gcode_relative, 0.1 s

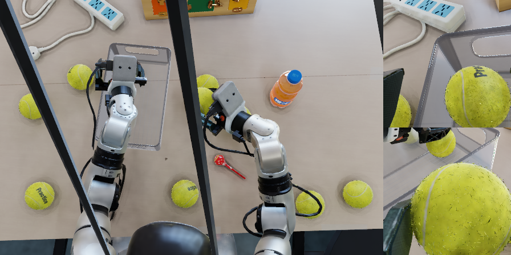R 372 -1 131, 46 81 -38, 82 -55 -18, 62. L 454 209 92, 86 30 -41, 19 -94 -30, 81. Camera 98 -16 932, 25 3 -97, 13 -99 0

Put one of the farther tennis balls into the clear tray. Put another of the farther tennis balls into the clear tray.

T1 G91 G1 X-0.5 Y14.0 Z0.9 A0.0 B0.8 C0.8 S43.7
T2 G91 G1 X-5.7 Y10.9 Z4.5 A-1.0 B-0.5 C0.3 S82.2
